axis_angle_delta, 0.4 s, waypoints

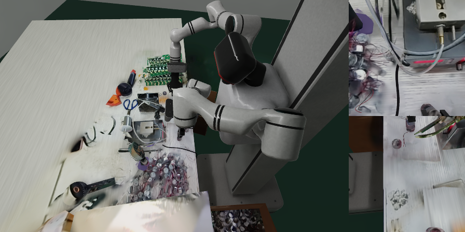R 241 -331 59, 2 34 -94, 100 -5 1, 23. L 223 -61 56, 17 -1 -98, -5 -100 0, 23. Camera 265 493 924, -2 -61 -79, -100 3 0

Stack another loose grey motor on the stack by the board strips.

right position: -0.1 0.1 -0.1; rotation: -0.53 0.76 -0.38 0.6; gripper: 3.7
left position: 0.0 0.0 -0.1; rotation: 0.05 -0.06 1.00 0.6; gripper: 3.7
